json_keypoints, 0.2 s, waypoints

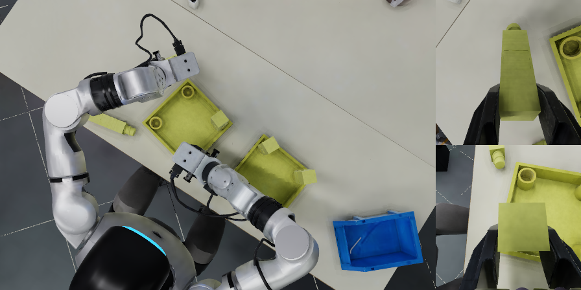R 208 56 97, -1 70 -71, 100 2 0, 31. L 344 203 122, 35 18 -92, -55 -75 -36, 31. Camera 228 -22 1043, 4 3 -100, 55 -83 0
{"right": {"points": [209.8, -28.5, 182.6, 182.5, 55.2, 97.2, 233.6, 56.1, 97.0]}, "left": {"points": [302.4, 182.0, 232.3, 330.3, 184.1, 112.9, 358.5, 222.4, 131.0]}}

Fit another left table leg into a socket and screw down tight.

{"right": {"points": [209.7, -28.5, 182.9, 197.8, 55.3, 97.2, 218.1, 55.7, 97.1]}, "left": {"points": [314.9, 151.0, 247.1, 339.4, 175.2, 131.7, 352.3, 188.6, 139.0]}}
